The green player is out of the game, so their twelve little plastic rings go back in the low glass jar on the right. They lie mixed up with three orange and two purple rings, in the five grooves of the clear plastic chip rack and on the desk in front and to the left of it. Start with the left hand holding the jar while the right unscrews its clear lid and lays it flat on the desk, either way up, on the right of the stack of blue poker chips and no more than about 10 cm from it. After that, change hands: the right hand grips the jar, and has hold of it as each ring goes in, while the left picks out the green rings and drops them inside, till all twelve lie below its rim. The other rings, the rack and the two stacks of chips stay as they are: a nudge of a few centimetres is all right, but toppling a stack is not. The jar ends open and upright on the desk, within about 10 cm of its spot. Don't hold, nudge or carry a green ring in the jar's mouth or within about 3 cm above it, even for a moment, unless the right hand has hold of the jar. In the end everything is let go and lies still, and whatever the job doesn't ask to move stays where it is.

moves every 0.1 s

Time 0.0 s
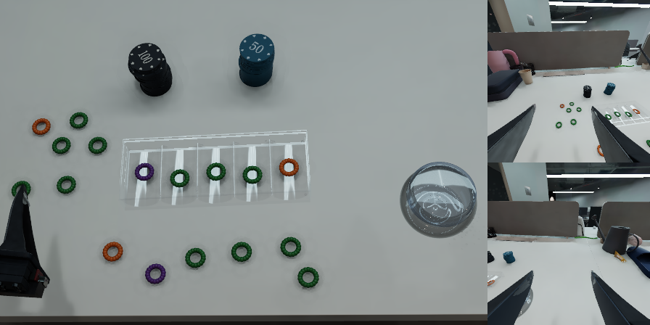C563 R576633315487506599599509513088 L432632310509508599599507490088

R496503500498498499500 L511502502499503500500
R493506499496496498500 L522504503499506501500
R490509499494494498500 L531504504499509501500
R487508499494493497500 L532502505500509501500
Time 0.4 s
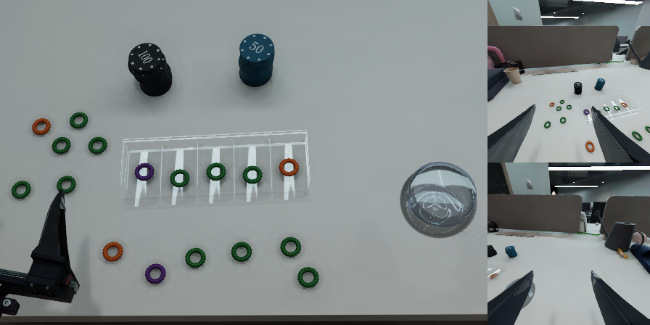C563 R575636314484511598599508515088 L439635311517512598598507482088

R486507499493492497500 L534501505500511502500
R487506499493492497500 L535501505500511502500
R488506499493492497500 L536500505500513501500
R489506498493492497500 L536498506501513500500
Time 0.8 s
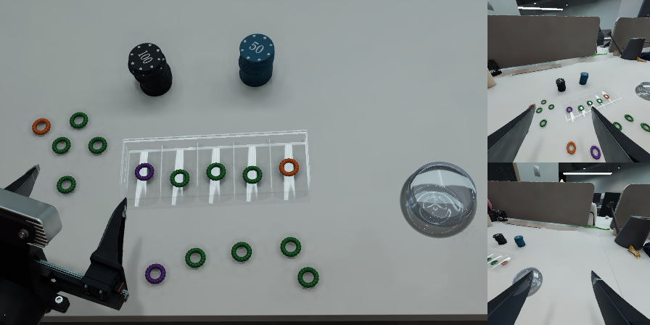C563 R570639314475523594597506524088 L453640313534519592593510464088

R489506498493492497500 L537496505501515500500
R489506499493492497500 L539496504501517500500
R489506499493492497500 L540497503500517500500
R489505499494492497500 L541499503500517501500
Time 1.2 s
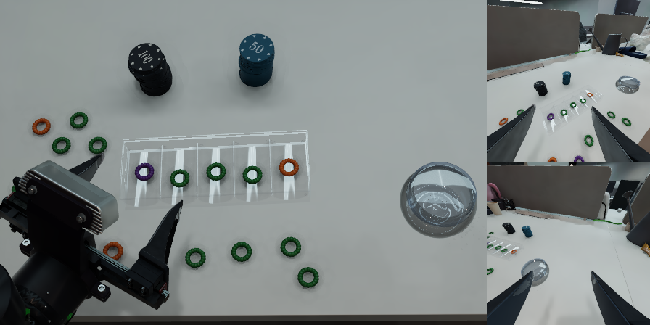C563 R567643314467533588594506533088 L466642315550523583584510447088

R490505498494492497500 L540500503500518501500
R490505498493492497500 L539501502500518501500
R489505499493492497500 L540501501499518500500
R489505499493492497500 L540502501499518501500
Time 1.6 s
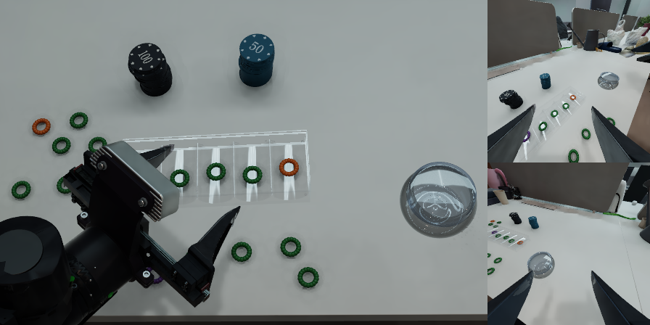C563 R564645313462543582591506540088 L480644316566527570570509429088

R489505498493491497500 L539503500499518501500
R489505498494491497500 L539505500499518501500
R489506498494491497500 L539505499498518501500
R489506498493492497500 L539505499498518501500
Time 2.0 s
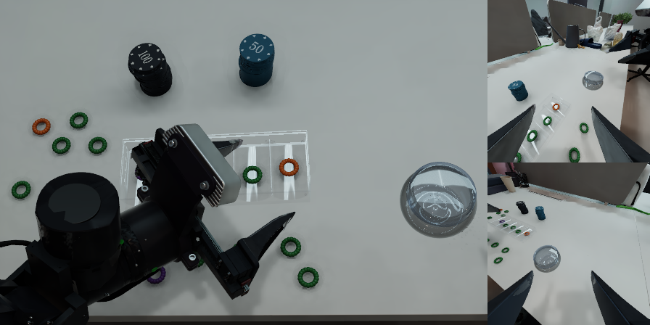C563 R560649313456552573588506548088 L493647318579531553554507416088

R488505498493491497500 L539507498498517501500
R488505498493491497500 L538510497497517502500
R488506498493491498500 L537509496498516502500
R488506498494492498500 L535508496498515502500
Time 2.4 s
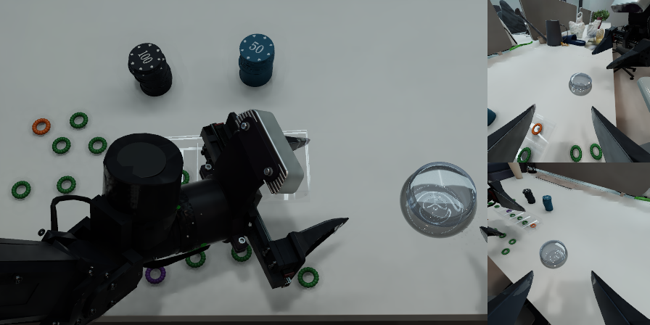C563 R557652313452561563583508555088 L507650319587534536536505407088

R491503498496494499500 L523506496499510501500
R492502498497495499500 L519505496499508501500
R492502499497495499500 L519505497499507501500
R492502499497495499500 L519504497499508501500
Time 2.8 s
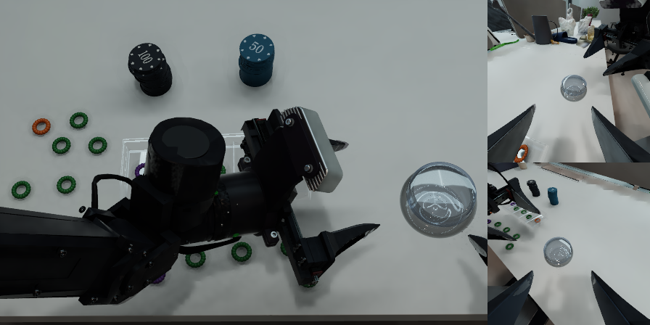C563 R554654312450566557580510559088 L515653319589536527528504404088

R493501499498496500500 L515504497499507500500
R495499499 L509501497499504500500
R495499499499498500500 L508501497499503500500
R494499499499497500500 L509500498500504500500
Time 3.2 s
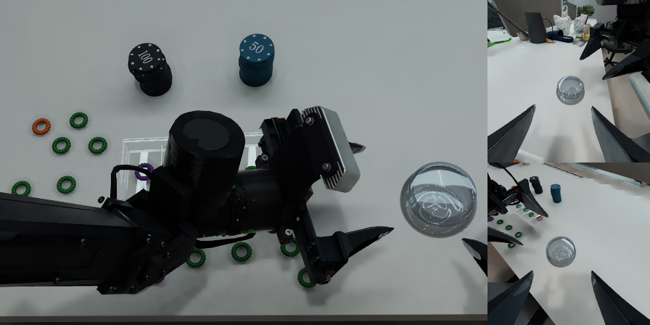C563 R553654312449567554579510561088 L518654319590537523524503403088

R495500499 L510501498500504500500
R497500500499498500500 L509501497500504500500
R497500500 L509501497499504500500
R496500500499498500500 L509501497499504500500
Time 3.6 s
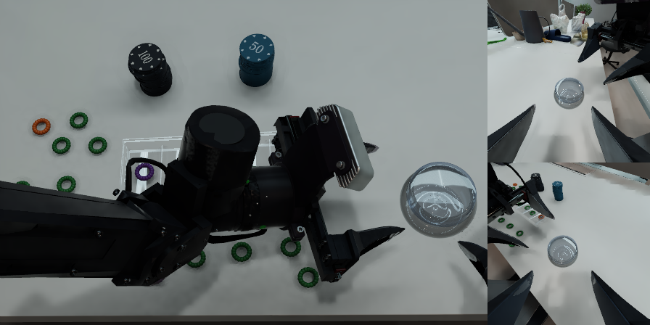C563 R552655312449568552578511562088 L521655319590538520521502402088

R496499500 L506500497
R498498500 L503500497
R498497500 L502499498
R498497500 L501499498
R498497500 L501498498
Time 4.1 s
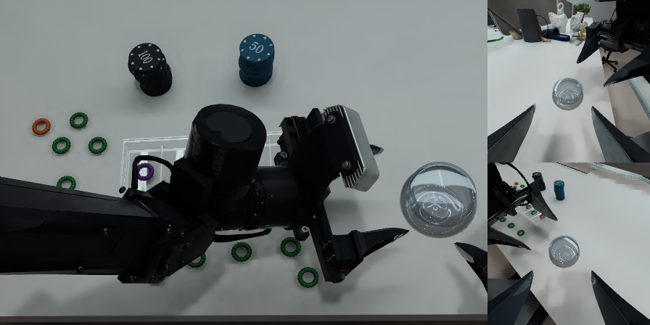C563 R551655312448569551577511563088 L522655319590538519520502402088

R499498500 L501498498
L501498499
hold
hold
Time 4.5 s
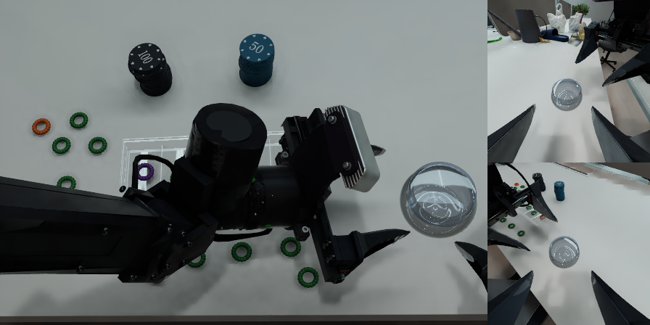C563 R551655312448568551577511563088 L522655319591538518518502402088

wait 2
R496503504 L508505500
R493506508 L516510501
R490508514 L522517502
R491508516 L522517504
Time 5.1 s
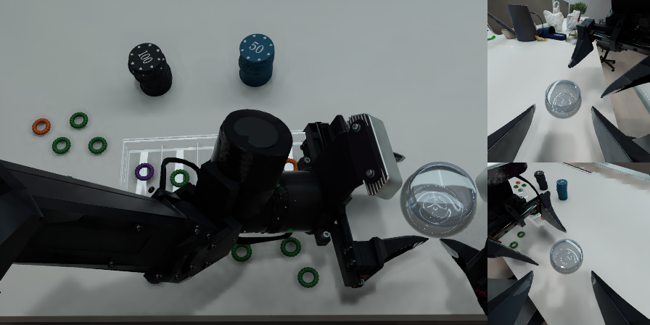C563 R548658315447569549575512565088 L528659318591538516516502401088

R495506513 L515511504
R496505511501502499495 L512508504
R495506511501502499495 L511508505
R495505511 L511510504
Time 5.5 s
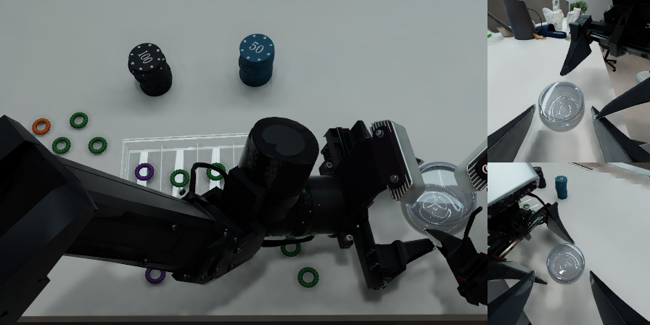C563 R545661318448570549576512564084 L533663319591538516517502401088

R498501509 L507506503
R498501508 L506504503
R498503507 L505504504
R497503508 L506506503
